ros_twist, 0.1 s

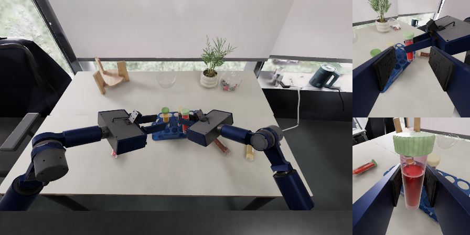R 560 -35 142, 64 63 -44, 68 -73 -8, 27. L 481 64 217, 51 -76 -40, -78 -61 14, 48. Base. Head 0 50. Camera 119 -1 663, 65 0 -76, 0 -100 -1

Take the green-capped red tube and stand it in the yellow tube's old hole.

right_twist: {linear: {x: 0.192, y: -0.170, z: 0.007}, angular: {x: -0.29, y: 0.00, z: -0.44}}
right_gripper: {position: 0.021}
left_twist: {linear: {x: -0.003, y: 0.001, z: -0.005}, angular: {x: 0.00, y: 0.00, z: 0.00}}
left_gripper: {position: 0.048}
cmd_vel: {linear: {x: 0.000, y: 0.000}, angular: {z: 0.00}}
head: {pan: 0.00, tilt: 0.00}
